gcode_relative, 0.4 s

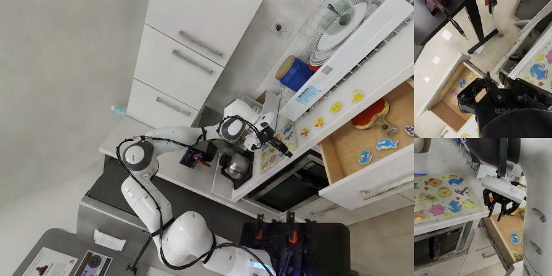R 469 -99 66, -26 6 -96, 59 80 -11, 32. Camera -26 -774 567, 49 86 -16, 31 -34 -89

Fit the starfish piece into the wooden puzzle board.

G91 G1 X-17.2 Y-41.6 Z-6.9 A1.3 B0.2 C1.8 S32.2
